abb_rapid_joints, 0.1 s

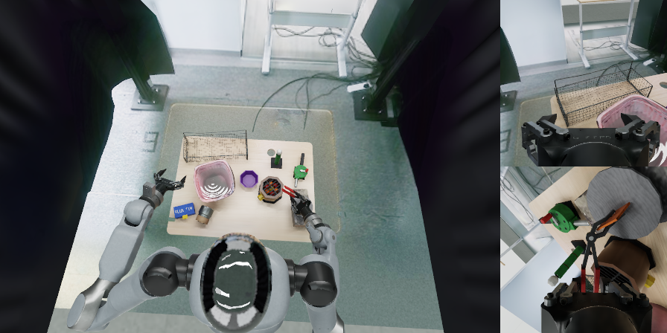R joints -103 73 41 120 150 -1 37, 385 -226 158, 78 36 -52, -63 54 -56, 28. L joints 115 -42 -61 -126 -50 34 5, 429 345 267, 79 -21 -57, -27 -96 -1, 102. Camera 13 -20 1427, 37 1 -93, 5 -100 1
T_ROB_R: MoveAbsJ [-103.0,73.2,41.0,119.7,149.7,-1.4,36.6], vmax, fine, tool0;
T_ROB_R: g_MoveTo 28.1;
T_ROB_L: MoveAbsJ [114.7,-41.7,-61.1,-125.8,-50.4,34.2,5.0], vmax, fine, tool0;
T_ROB_L: g_MoveTo 101.8;

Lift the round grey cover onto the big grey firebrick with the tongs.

T_ROB_R: MoveAbsJ [-102.8,73.3,40.4,118.7,149.2,-2.0,35.8], vmax, fine, tool0;
T_ROB_R: g_MoveTo 0.0;
